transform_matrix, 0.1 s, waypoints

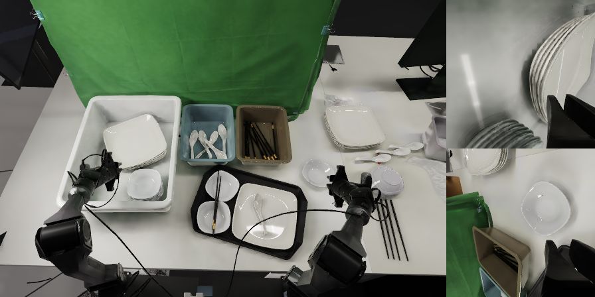R 341 -446 148, 65 2 -76, -76 -3 -65, 24. L 394 362 101, 68 -4 -74, 74 3 68, 15. Camera -115 -37 1039, 55 -1 -84, 3 -100 3
right matrix: 0.036 -0.757 0.652 0.341 -0.999 -0.032 0.019 -0.446 0.007 -0.653 -0.758 0.148; gripper: 0.024
left matrix: 0.009 0.736 0.677 0.394 0.999 0.025 -0.041 0.362 -0.047 0.676 -0.735 0.101; gripper: 0.015

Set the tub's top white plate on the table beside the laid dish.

right matrix: 0.040 -0.759 0.650 0.341 -0.999 -0.035 0.021 -0.446 0.007 -0.650 -0.760 0.147; gripper: 0.026
left matrix: 0.007 0.736 0.677 0.396 0.999 0.025 -0.038 0.364 -0.045 0.676 -0.735 0.087; gripper: 0.014
